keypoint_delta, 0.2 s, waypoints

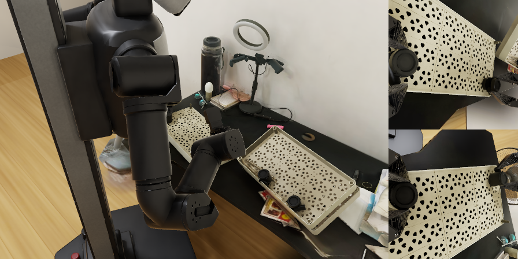R 32 819 932, -27 69 67, 93 0 38, 38. L -122 820 1168, 54 63 -56, -72 1 -69, 49. Camera 886, 0 61 79, 100 0 0

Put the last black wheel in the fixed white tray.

R500501500536498515465498486 L500500500530500529470500471
